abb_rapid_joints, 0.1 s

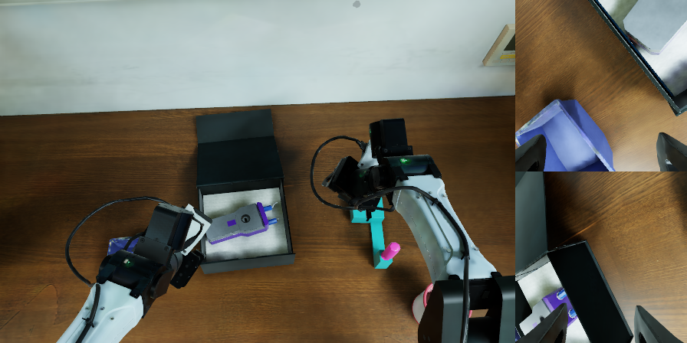R joints 2 109 87 -47 -23 36, 440 -168 146, 33 40 -85, -40 -76 -51, 42. L joints -22 81 57 -40 -13 17, 324 160 144, 47 4 -88, -52 -80 -31, 67. Camera 60 -7 941, 47 0 -88, -3 -100 -1
T_ROB_R: MoveAbsJ [2.1,108.7,86.7,-46.5,-22.9,36.1], vmax, fine, tool0;
T_ROB_R: g_MoveTo 41.7;
T_ROB_L: MoveAbsJ [-22.3,80.9,57.1,-40.3,-12.9,17.1], vmax, fine, tool0;
T_ROB_L: g_MoveTo 66.6;

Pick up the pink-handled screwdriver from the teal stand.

T_ROB_R: MoveAbsJ [-0.9,104.1,87.6,-60.5,-11.3,16.6], vmax, fine, tool0;
T_ROB_R: g_MoveTo 41.8;
T_ROB_L: MoveAbsJ [-25.1,94.5,74.3,-51.5,-11.4,25.5], vmax, fine, tool0;
T_ROB_L: g_MoveTo 65.7;
